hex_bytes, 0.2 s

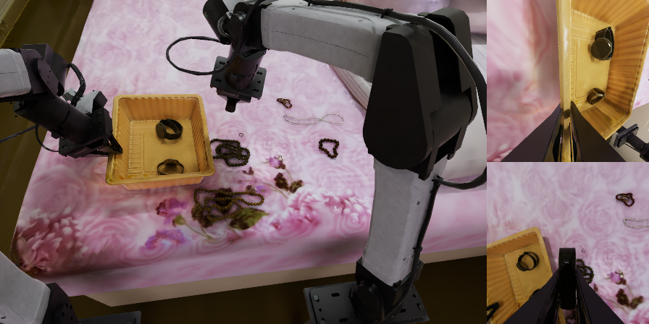R 5 417 502, -11 90 41, 98 16 -11, 21. L -242 482 386, 36 90 24, 89 -40 20, 11. Camera 561, 5 79 61, 100 -7 0

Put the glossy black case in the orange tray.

78871F81584A7AE761D12800800800800800800ECF
